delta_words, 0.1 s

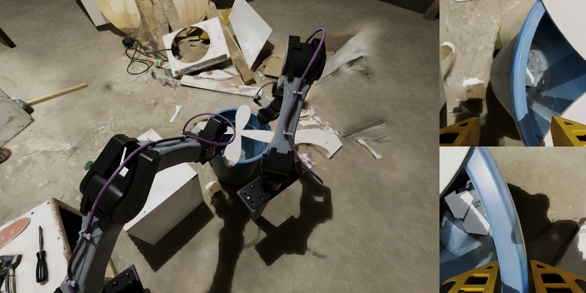R 199 750 634, -28 95 16, 82 15 55, 16. L -46 673 425, 1 85 53, 75 -36 55, 48. Camera 697, -1 84 55, 100 1 0

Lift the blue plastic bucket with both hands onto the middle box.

R up 3 away 1 tipaway 1 close 16 L right 0 open 1
